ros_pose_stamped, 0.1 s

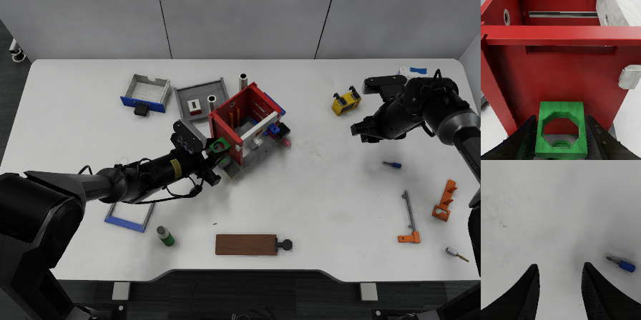R 387 -263 128, 22 8 -97, 18 -98 -4, 31. L 367 72 94, 58 -65 -49, -75 -67 0, 32. Camera -14 16 840, 43 1 -90, 2 -100 0
right_pose: {position: {x: 0.3873, y: -0.2627, z: 0.1282}, orientation: {x: -0.989, y: -0.089, z: -0.113, w: 0.032}}
right_gripper: {position: 0.0311}
left_pose: {position: {x: 0.3671, y: 0.0718, z: 0.0941}, orientation: {x: 0.788, y: -0.353, z: 0.460, w: 0.206}}
left_gripper: {position: 0.0319}

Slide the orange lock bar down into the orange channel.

right_pose: {position: {x: 0.3685, y: -0.2990, z: 0.1216}, orientation: {x: -0.995, y: -0.039, z: -0.087, w: 0.020}}
right_gripper: {position: 0.0317}
left_pose: {position: {x: 0.3671, y: 0.0718, z: 0.0942}, orientation: {x: 0.788, y: -0.353, z: 0.460, w: 0.206}}
left_gripper: {position: 0.0000}
